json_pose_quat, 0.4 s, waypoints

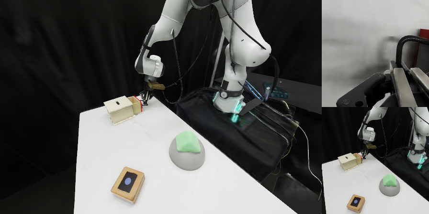R 412 -386 33, 39 4 -92, 91 11 39, 9. Camera 660 289 469, -41 -72 -56, -85 52 -3
{"arm": {"position": [0.412, -0.386, 0.033], "rotation": [0.134, 0.649, 0.734, 0.149], "gripper": 0.009}}

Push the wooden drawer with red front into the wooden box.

{"arm": {"position": [0.417, -0.381, 0.039], "rotation": [0.136, 0.655, 0.727, 0.152], "gripper": 0.000}}
